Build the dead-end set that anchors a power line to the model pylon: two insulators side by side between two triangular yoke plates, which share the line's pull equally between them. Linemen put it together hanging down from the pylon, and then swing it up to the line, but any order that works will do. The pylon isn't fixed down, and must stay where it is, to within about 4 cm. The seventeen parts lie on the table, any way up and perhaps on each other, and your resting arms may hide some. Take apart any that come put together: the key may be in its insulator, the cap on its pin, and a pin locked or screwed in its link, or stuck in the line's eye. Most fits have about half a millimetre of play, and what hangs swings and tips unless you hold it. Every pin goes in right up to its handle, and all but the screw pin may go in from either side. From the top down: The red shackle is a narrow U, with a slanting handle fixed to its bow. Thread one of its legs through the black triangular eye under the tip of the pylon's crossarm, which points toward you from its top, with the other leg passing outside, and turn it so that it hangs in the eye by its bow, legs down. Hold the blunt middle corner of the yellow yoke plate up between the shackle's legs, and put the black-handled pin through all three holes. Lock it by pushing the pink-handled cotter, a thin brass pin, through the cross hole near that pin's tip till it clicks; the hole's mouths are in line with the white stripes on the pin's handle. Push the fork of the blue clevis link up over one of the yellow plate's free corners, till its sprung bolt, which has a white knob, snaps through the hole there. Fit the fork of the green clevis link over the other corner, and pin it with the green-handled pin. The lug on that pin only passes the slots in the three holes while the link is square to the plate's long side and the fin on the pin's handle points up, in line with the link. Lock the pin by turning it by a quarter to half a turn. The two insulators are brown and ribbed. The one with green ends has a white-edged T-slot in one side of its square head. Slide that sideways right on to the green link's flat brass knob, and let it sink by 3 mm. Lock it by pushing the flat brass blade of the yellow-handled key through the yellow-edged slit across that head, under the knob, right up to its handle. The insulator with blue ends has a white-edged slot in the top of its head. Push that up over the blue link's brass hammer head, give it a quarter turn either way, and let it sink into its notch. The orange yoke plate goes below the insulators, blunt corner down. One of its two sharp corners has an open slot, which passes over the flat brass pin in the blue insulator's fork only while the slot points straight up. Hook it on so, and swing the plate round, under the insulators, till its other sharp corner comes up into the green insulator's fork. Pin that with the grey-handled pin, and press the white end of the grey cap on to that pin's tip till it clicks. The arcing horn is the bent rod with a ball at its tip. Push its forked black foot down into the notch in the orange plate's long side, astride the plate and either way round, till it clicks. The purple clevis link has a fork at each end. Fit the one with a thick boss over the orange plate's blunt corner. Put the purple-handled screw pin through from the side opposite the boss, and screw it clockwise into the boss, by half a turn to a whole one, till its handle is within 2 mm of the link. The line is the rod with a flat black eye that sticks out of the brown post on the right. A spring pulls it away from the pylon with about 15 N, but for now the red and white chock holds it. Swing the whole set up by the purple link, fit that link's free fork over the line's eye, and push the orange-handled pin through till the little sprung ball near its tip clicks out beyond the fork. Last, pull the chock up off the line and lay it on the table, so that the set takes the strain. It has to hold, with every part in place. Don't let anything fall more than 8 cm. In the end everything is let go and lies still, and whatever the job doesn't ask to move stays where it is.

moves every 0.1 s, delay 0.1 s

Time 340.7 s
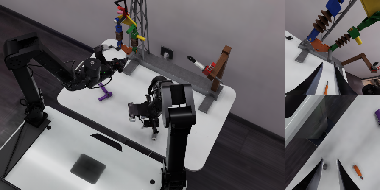C555 R502791421460592497483496598033 L484755475568519571559428462028

R509502488505478493500
R509502488505478493500
R509502489504478493500
R509502489504478493500
R509501490504477493500
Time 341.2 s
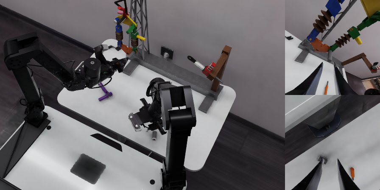C555 R504791419470595495451489586033 L484755475568519571559428462028

R509501491503477494500
R509501492503477493500
R509501492503478493500
R510500492503478493500
R510500493503478493500
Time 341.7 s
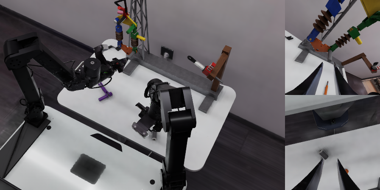C555 R507792417482598496422488561033 L484755475568519571559428462028

R509500494503477493500
R509500494503477493500
R509499495503477492500
R509499496502477492500
R509499498502477492500
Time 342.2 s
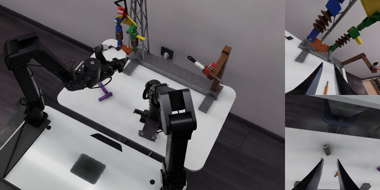C555 R509791416491600498406492533033 L484755475568519571559428462028

R510499498502477492500
R507500497501485494500
R505500496500493497500
R503500496
R503500496
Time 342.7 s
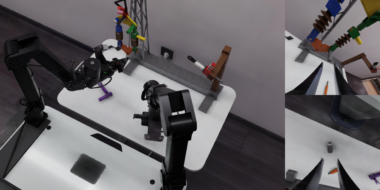C555 R510791416498600501401497510033 L484755475568519571559428462028

R503500495
R503500495
R503500495
R502500497
R501500498
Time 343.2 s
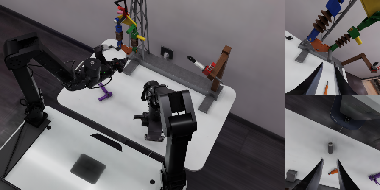C555 R511791416498600500400498510033 L484755475568519571559428462028

hold
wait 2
R501512499 L506500507
R501522499 L511501512500499499500
R500519501 L510502510
R499516503 L508502507
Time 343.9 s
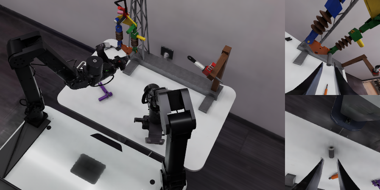C555 R511797414499600499401499510033 L486755478567519572559428463028

R499516503 L507501506
R500517501 L507502505
R500513502 L505501504
R499509503 L504500503
R499507502 L505501503
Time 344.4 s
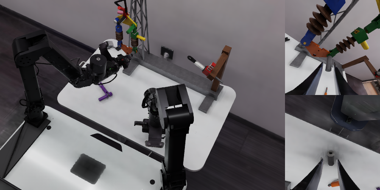C555 R511802414499600499400499510033 L489755481567518572559428463028

R500506501 L506502504
R500506501 L506502505
R500507501 L506501505
R499506501 L505501504
R499504500 L503501502
